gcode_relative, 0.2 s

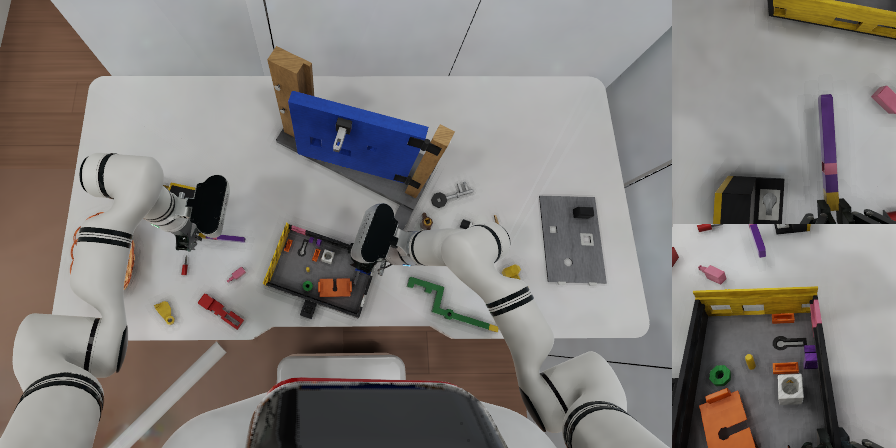R 315 -32 24, 17 47 -87, 94 -34 -1, 8. L 349 290 39, 0 1 -100, -99 12 0, 9. Camera 147 19 872, 25 -1 -97, -2 -100 1

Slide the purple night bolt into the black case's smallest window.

T1 G91 G1 X0.0 Y0.0 Z0.0 A0.0 B0.0 C0.0 S0.0
T2 G91 G1 X12.4 Y-18.8 Z5.2 A0.1 B0.3 C-3.3 S0.0
